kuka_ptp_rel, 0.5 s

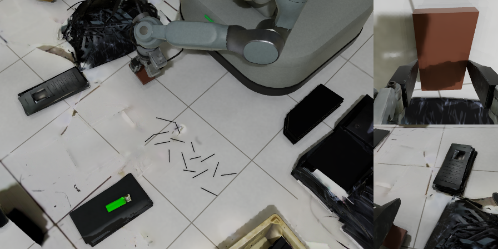R joints -121 49 42 113 34 -1 -7, 299 -330 233, 78 23 -58, 27 -96 -2, 101. L joints 48 -90 30 -69 -137 -40 -56, 266 -164 33, -4 -27 -96, 99 -14 0, 54. Camera 787 575 1288, -34 -32 -88, -73 68 4

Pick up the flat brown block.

L: PTP_REL {A1 -1.10, A2 4.18, A3 0.76, A4 -2.76, A5 -0.33, A6 4.18, A7 -2.78}
L: GRIP(46.9)
